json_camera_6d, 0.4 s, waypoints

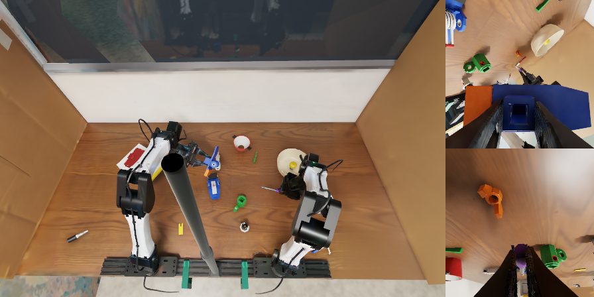R 261 189 978, -36 41 84, -27 81 -52, 13. L -68 51 952, 87 34 37, 41 -90 -13, 27. Camera 1017, -1 -55 -83
{"right": {"position": [0.261, 0.189, 0.978], "rotation": [0.894, 0.409, 0.180, -0.269, 0.814, -0.516], "gripper": 0.013}, "left": {"position": [-0.068, 0.051, 0.952], "rotation": [-0.289, -0.264, 0.920, 0.410, -0.903, -0.130], "gripper": 0.027}}

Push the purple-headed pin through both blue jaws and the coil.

{"right": {"position": [0.165, 0.126, 1.031], "rotation": [0.915, 0.221, 0.338, -0.013, 0.852, -0.523], "gripper": 0.000}, "left": {"position": [-0.055, 0.069, 0.971], "rotation": [0.121, -0.833, 0.540, 0.636, -0.352, -0.686], "gripper": 0.000}}
